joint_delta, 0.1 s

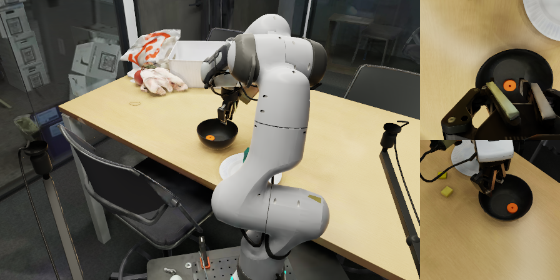R joints -22 21 20 -109 -5 135 -52, 649 -24 107, 10 7 -99, -78 62 -3, 48. Camera -515 197 842, 81 -11 -57, -13 -99 -1

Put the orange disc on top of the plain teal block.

R527526500542490470534501
